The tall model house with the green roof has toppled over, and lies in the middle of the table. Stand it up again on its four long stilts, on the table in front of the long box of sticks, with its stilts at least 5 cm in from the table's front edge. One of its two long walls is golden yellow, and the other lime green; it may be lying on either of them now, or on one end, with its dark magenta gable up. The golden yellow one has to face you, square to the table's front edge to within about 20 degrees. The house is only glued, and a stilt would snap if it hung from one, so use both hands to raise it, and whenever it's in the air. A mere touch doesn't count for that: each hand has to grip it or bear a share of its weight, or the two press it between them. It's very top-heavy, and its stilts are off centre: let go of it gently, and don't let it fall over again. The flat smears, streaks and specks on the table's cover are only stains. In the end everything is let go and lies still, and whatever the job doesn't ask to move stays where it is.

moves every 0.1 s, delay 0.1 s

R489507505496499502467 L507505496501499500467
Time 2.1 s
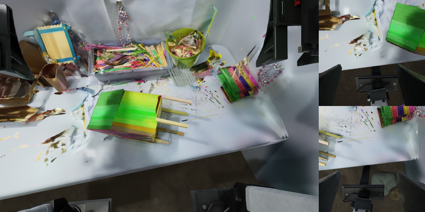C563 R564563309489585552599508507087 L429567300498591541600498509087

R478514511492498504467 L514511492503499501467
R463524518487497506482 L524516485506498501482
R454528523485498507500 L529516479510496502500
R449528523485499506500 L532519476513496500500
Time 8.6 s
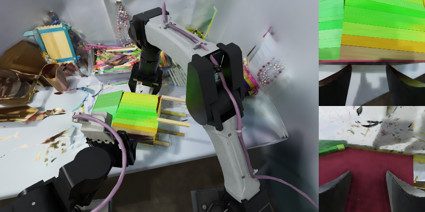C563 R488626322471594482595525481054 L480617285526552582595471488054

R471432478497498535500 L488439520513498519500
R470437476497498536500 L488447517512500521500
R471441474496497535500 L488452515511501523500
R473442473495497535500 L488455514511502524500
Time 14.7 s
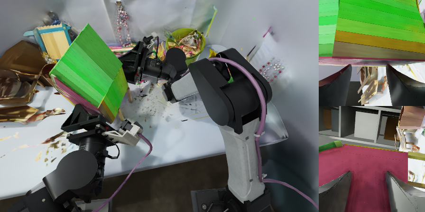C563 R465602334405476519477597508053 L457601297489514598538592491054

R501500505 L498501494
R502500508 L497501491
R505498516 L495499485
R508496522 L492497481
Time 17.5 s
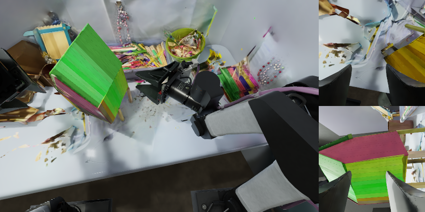C563 R487601321420495560486599490053 L423597307502591540569469565054

R495502483498505499500 L528505532494490462500
R494501483498505499500 L529505532493490462500
R493502482497504499500 L530503532492489462500
R493501483497504499500 L530502532491489462500
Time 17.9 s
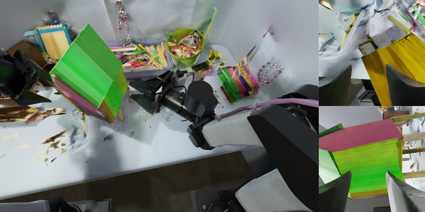C563 R482603313420498560488598486053 L430603315531590530548458577054

R495500487497505499500 L525498528492490467500
R497500490498505500500 L521495524494492472500
R502498496499505500500 L514490517498494481500
R506497500500505500500 L509489512501496488500
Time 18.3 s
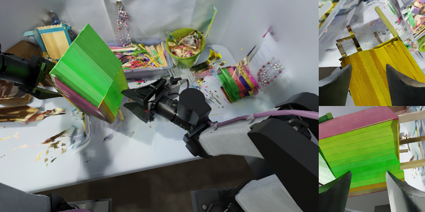C563 R478605308419502559489598483053 L435607321551583525529456585054

R507496502501505500500 L505488509502498492500
R507496502501504500500 L503490507502499494500
R506497501501504500500 L502491507502499495500
R506497500501504500500 L501491507502499495500
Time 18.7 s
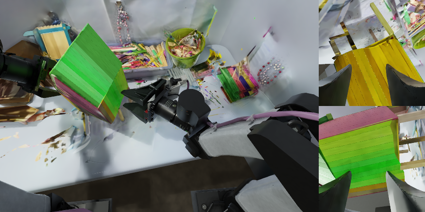C563 R479604309420501560489598483053 L436605322553581526526455585054

R505497501501503500500 L501494505501500496500
R503498501 L501497503
hold
hold
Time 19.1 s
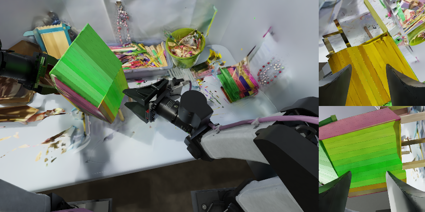C563 R480604309422501562488598484053 L437604323556578527525453585054

hold
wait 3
R509500498 L496501501501499501500
R517501496 L493501501501499502500
R507500499 L498501498
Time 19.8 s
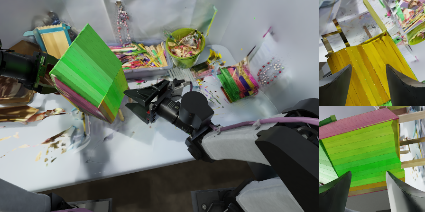C563 R482604308423501564488598484053 L437604323556578527524453585054

R492498503 L502501497500499500500
R481497504501496500500 L510501494
R476497508501497500500 L517501492
R477500508 L520500489
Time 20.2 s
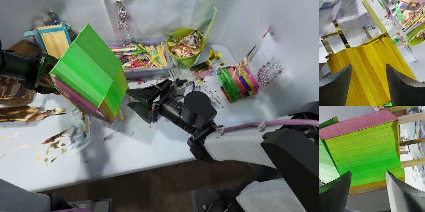C563 R480603309422501562488598484053 L438605323556578527524454585054

R480502508 L520495489
R484501507501499500500 L519492490500500498500
R486499505 L519492489500501496500
R490500504 L516494490500501496500
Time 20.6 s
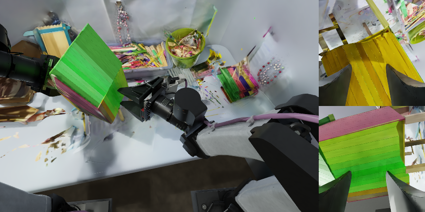C563 R476603310421501561489598484053 L443604322558577526524454585054

R491499504501499501500 L516493489500501495500
R490499503 L517491489500502494500
R490498503501498501500 L520491489500502493500
R489498502 L521490489500503493500
R488497502501497501500 L524489488500503491500
R487496501502497501500 L526488487500504490500
R487496501502496501500 L529487486500504489500
R486496500502496501500 L530487486499504489500
R486496500502496501500 L530487486500504489500
R486496501502497501500 L529487486500505489500
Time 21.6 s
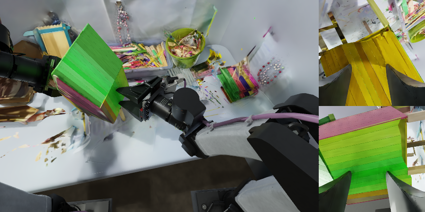C563 R476603310421500561488598484053 L444605322558577526523454586054

R487496501502496501500 L529486486500505489500
R486496501502496501500 L529486486500505489500
R486496500502496501500 L529486486500505489500
R487496501502497501500 L529486487500505489500
R487496501502497501500 L529486487500505489500
R487496501502496501500 L529486486500505489500
R488484499502496501500 L532475488501504487500
R490472497503496500500 L534465489502503486500
R492467493503493500500 L535458480502498482500
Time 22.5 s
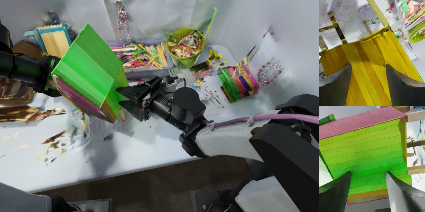C563 R476602309421503561490598482054 L444604321558577525521455587054

R493465491504489501500 L535452474503493479500
R493471489505484501500 L534456467503488476500
R492480486504481500500 L535464465502486472500
R491486483504479499500 L536471464502486471500
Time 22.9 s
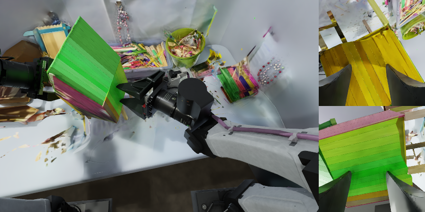C563 R478596308418505556493598482054 L444598314558573536505453588054

R490488479503477499500 L536472464503487470500
R490487477504476500500 L536470464506487470500
R489487474504474500500 L536469464508488470500
R489487473504474500500 L536472464508488471500
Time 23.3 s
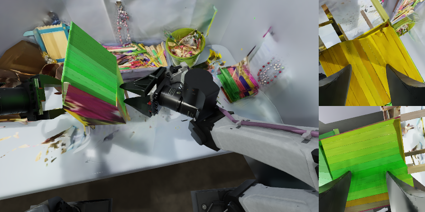C563 R480596308413508548498598480054 L446598304556566550479452585054

R488488471505474500500 L534474467508489473500
R487488471505477501500 L531476475507494476500
R486489471504477501500 L529478479507497478500
R486490470504477501500 L528481481508498479500
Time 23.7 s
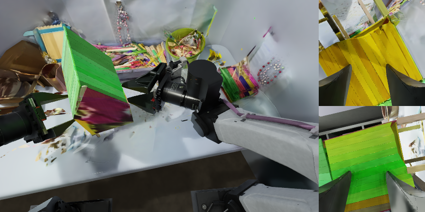C563 R481595309410510542501598480054 L448597297552558563461451578054

R486491468504476502500 L527482480508498481500
R486491467504476502500 L525482482508499482500
R485493467503477502500 L523484486506501484500
R485494467502477502500 L521487487506502484500
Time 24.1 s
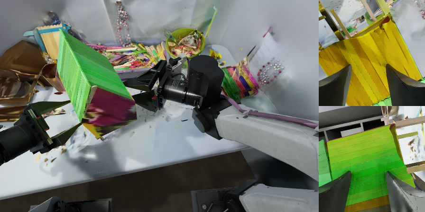C563 R482594309409509540502598482054 L451595293549552570450451571054

R485495466502477502500 L521488487506502485500
R485496465502476502500 L521489486506501486500
R485496465501476502500 L520489487506502487500
R485496465501476502500 L518490490505504488500
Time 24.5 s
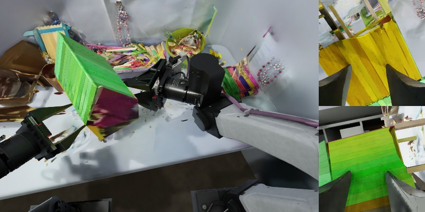C563 R482593309408509538503599483054 L452595290546548574444450567054

R485497465501477502500 L516491493504505489500
R485498465500478502500 L515491494504507490500
R485499465500478502500 L515491494504507491500
R485498465500478502500 L515491494504507491500
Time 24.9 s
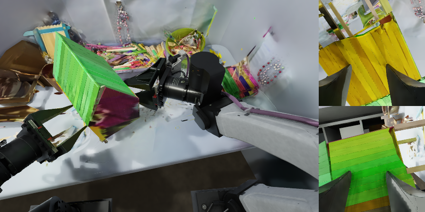C563 R482593309408509538503599484054 L452594290546547575443451566054

R485498465500478502500 L515491494504507491500
R485498465500478502500 L515491494504507491500
R485499465500478502500 L515491494504507491500
R485509465500478500500 L515502494504507490500
R486518465499478499500 L515511494504507489500
R486517465499478499500 L515510494504507489500
R486518464498479500500 L515509493504507490500
R487517464499479500500 L515508493504507491500
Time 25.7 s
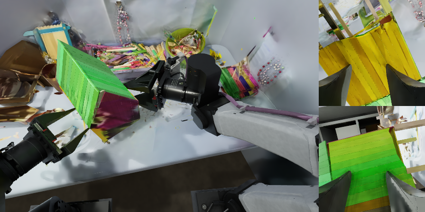C563 R481597309408512537506599484054 L452600290547545576441452565054

R487519463498479500500 L516510493504507490500
R487518463497480501500 L516508493504507491500
R488516463497480502500 L515505493504507492500
R488515463496480502500 L515503493503507492500
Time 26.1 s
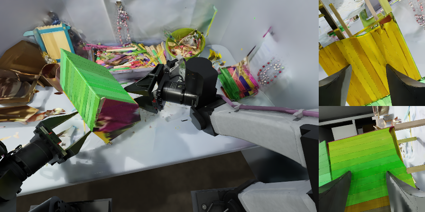C563 R481602309408513536508599485054 L452605290547545576440453565054

R487513463496480502500 L515501493503507492500
R488515463495480501500 L515504493503507492500
R488518462495480501500 L515506492502507492500
R488519461495480500500 L514507492501507493500
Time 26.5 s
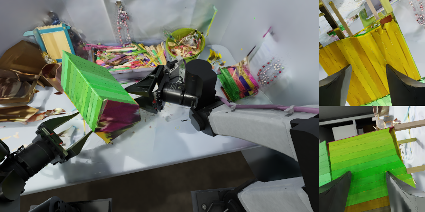C563 R481602310408511537506599487054 L453605290548542577440452564054

R488519460494480500500 L514507492501507494500
R488518460494480500500 L514507492501506494500
R488518460494480499500 L514507491500506494500
R488517459494480499500 L513507491500506495500
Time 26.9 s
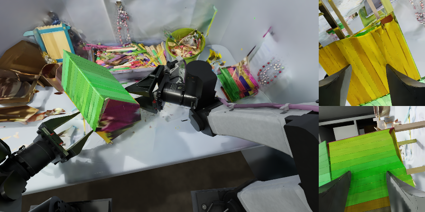C563 R481602310408510537506599487054 L453605291549541577440453564054

R488517459494480499500 L513507491500506495500
R488517459494480499500 L513507491500506495500
R488517459495480499500 L513507491500506495500
R488517459494480499500 L513507491500506495500
R491513468496484499500 L510505493500505496500
R493510478497489499500 L507504495500503497500
R495507484498492500500 L505503497500502498500
R497504490499495500500 L503501498500501499500
R498503494499497500500 L502501499
R499501498500499500500 L500500500500500500500
R500501499 L499500499
R501501499 L498499498
R504500502 L496498495
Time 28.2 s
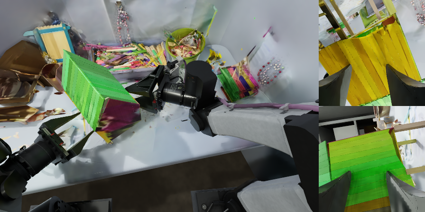C563 R481602310408510537506599487054 L453606290550542576439455565054

R506500504 L493496494503501502500
R511497508 L488493490504501503500
R515494512 L485491487505502504500
R517494509506501497500 L485490493507504508500
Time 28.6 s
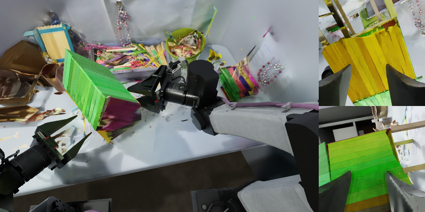C563 R485604312408513538507598483054 L449606287549544575434463565054

R516494504512504494500 L487490500510507512500
R521497496520509488500 L487491504510508514500
R528506494524514482500 L484494506508508513500
R533514494526516478500 L483495507507509513500
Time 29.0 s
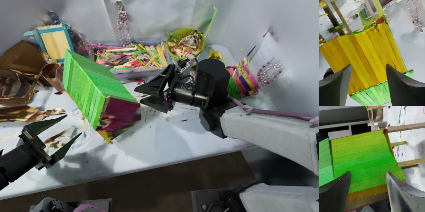C563 R491603309412517545516599495054 L444603288550544574441454567054

R534516496528516475500 L484495508506511513500
R532517494528514473500 L485495510507513514500
R531517493528512471500 L485495512508514515500
R527516490528509470500 L486497514508515516500
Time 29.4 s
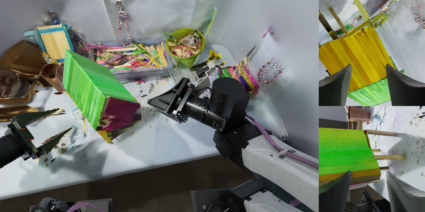C563 R502607304425523562541590516054 L438602292554546570453448571054

R524515489529508469500 L487498515507517516500
R519512487528505469500 L489499519507519517500
R516510487528504469500 L489501522508521518500
R508504487527501469500 L491503525509523519500
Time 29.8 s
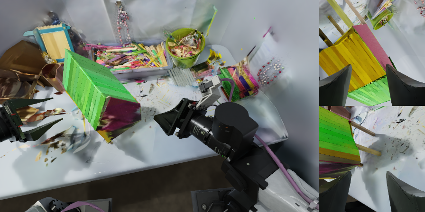C563 R506610296433525570564567538054 L433599300561549562473439574054

R502501487526500468500 L492504527510524520500
R492493488526498468500 L499504528511527520500
R486484491526497469500 L504504528511528520500
R476469495527497471500 L514504527512530519500
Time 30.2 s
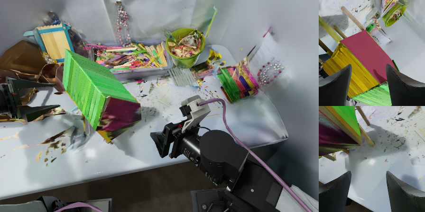C563 R501611286433528568574532559054 L433599311569554549502431572054

R469462497527497472500 L521504525513531518500
R465465496527499471500 L532503521513532517500
R464468496527501471500 L538502517513533516500
R473473498523504477500 L536502511512529513500
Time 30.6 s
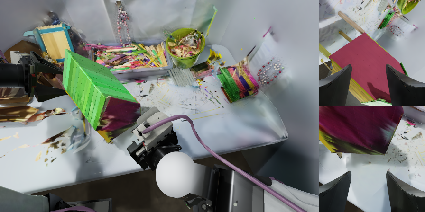C563 R488603281435532569570492571054 L444598319575559531535426557054

R483477501520506482500 L529503507511523510500
R493484505513506489500 L514505502507514507500
R497488506508505494500 L504505500504507505500
R498491505504504498500 L498504499502503504500
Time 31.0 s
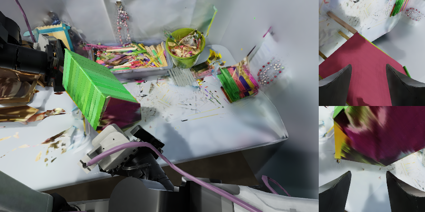C563 R484599280441530575569470566054 L453598321576561521549424543054

R496492502502502500500 L498504499502502504500
R494493501 L498503499501502503500
R493493501 L498503499501501503500
R495495500 L498502500
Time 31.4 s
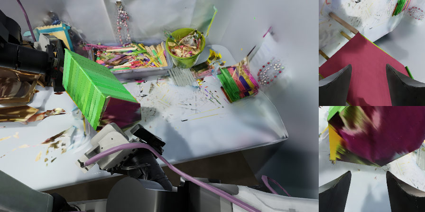C563 R484597281443529576570469564054 L452598321576562520551425542054

R497497500 L499502500
hold
hold
hold
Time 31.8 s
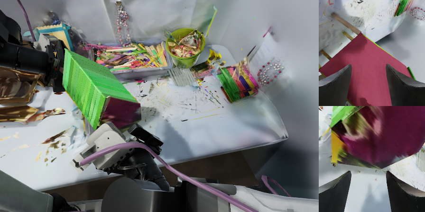C563 R483597281443529577570469564054 L452599321575563520552425542054

hold
R506502493501498499500 L493501508501498499500
R512504485501496499500 L485502516501495498500
R506504496501499500500 L494502508501498499500
R500506512500504500500 L505501495499502500500
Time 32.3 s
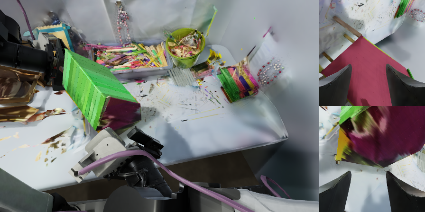C563 R483595278440528575568469566054 L450599323574563522552425542054

R493509520500504499500 L514499486499503500500
R491506521 L516499481
R489499516 L516498479
R488497512 L514494482500500499500
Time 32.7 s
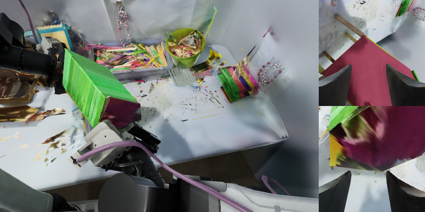C563 R481597284444528578571468562054 L453601320575564519553426541054

R490497508499497501500 L514492484499500498500
R491496506499497502500 L515493484497500496500
R493496504499498503500 L512493488497500496500
R494496503499498503500 L512492489497500495500
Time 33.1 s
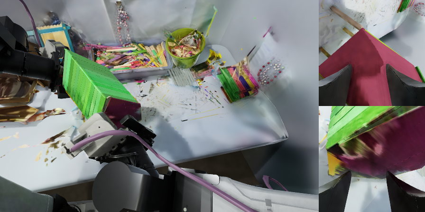C563 R479597286444528578571468562054 L455601317575564518553426541054

R493495502499498504500 L514491488496501494500
R492494503499498504500 L516491487496501494500
R492494503499498504500 L516491486496501493500
R491492503499498505500 L518490484495501492500
R491491503499498506500 L521489483494502492500
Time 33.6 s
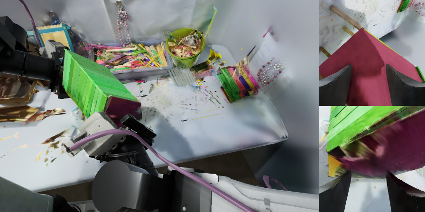C563 R480597286445528579572468562054 L455601317575564518553426542054

R490490504499497506500 L522488481494502491500
R490490503499497506500 L522489482494502491500
R490490503499497506500 L522489482494502491500
R489490503499497506500 L522489482494502491500
R490490503499497506500 L522489482494502491500
R490490503499497506500 L522489482494502491500
R490490503499497506500 L522489482494502491500
R490490503499497506500 L522489482494502491500
R490490503499497506500 L522489482494502491500
R492479503499495507500 L524478482495501490500
R494468504500493507500 L527468483496499489500
R500461507500486507500 L530461483497494488500
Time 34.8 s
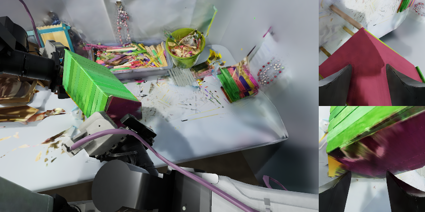C563 R480596287444529578571467563054 L455600317575564519552426543054

R504457510501480508500 L533457483497490487500
R506464512501475508500 L535465481496488486500
R506475510502471507500 L536477479494488485500
R507487509503469504500 L537487475492489486500
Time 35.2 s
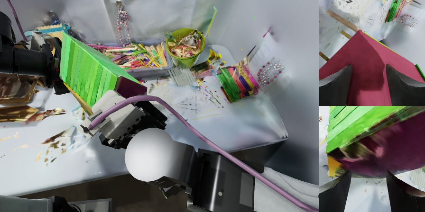C563 R486587292432527568562471573054 L457591319571560537543422546054

R507494507503468502500 L537491473491490487500
R506493505504466502500 L538492472492490488500
R506492503504465502500 L539492472492490487500
R504491501504464503500 L540493472491490487500
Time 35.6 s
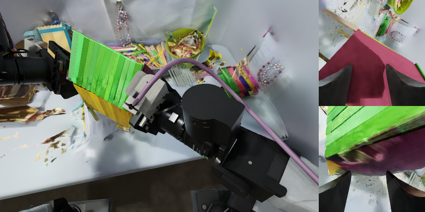C563 R494589300420531551543472585054 L459591318561560552533421552054

R502489499505463505500 L540495473490490487500
R498487497504462506500 L539496474491489487500
R496482496505460507500 L539496477492488486500
R493477493505458509500 L538495479492487486500
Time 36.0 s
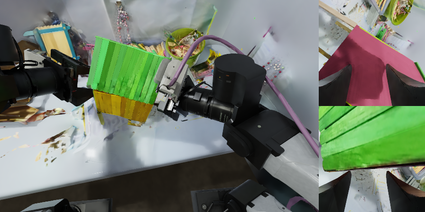C563 R502593308412534533525475593054 L464591315549561562524422558054

R492475491505458511500 L538495481492487485500
R487474485506464512500 L534495483493492485500
R485472484508467514500 L533494484494494485500
R485472484506469514500 L534493485495495485500
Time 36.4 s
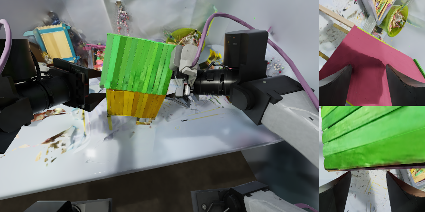C563 R505592312407533513505477597054 L467592313536563569512424564054

R487475487505472514500 L536491485497497485500
R485475487506473516500 L534490486498498486500
R482474483506476517500 L531490487499502486500
R481474483506478517500 L530490488499503486500
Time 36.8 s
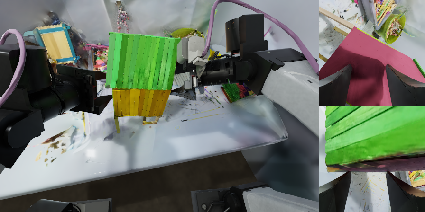C563 R508592315406535502493477597054 L469592312529563572503424565054

R481474482504479518500 L530490489499503487500
R481474484502479519500 L531490489499502488500
R479474484502480520500 L529490490500502488500
R477473483504483520500 L526490490500504488500
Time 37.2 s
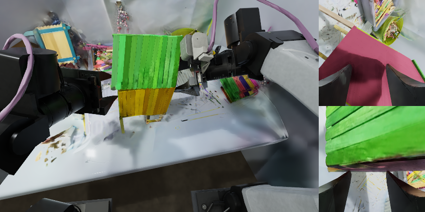C563 R509593317407536494485478596054 L472592312526563573498425566054

R475471481504485521500 L524490491500506489500
R475471479501487520500 L524491491500508489500
R476472479499488519500 L525491490501509490500
R476473479498488519500 L526492490501509490500
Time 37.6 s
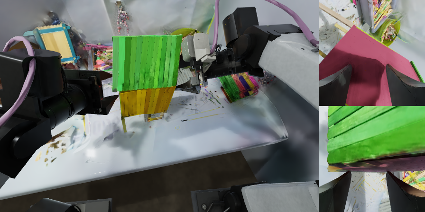C563 R509592318407536493482473595054 L471592312524563574495425566054

R476473479497488519500 L526492490501509490500
R476474478497488519500 L525493490500510491500
R477475478497489519500 L525493490500510491500
R477475478497489519500 L526492490500510491500
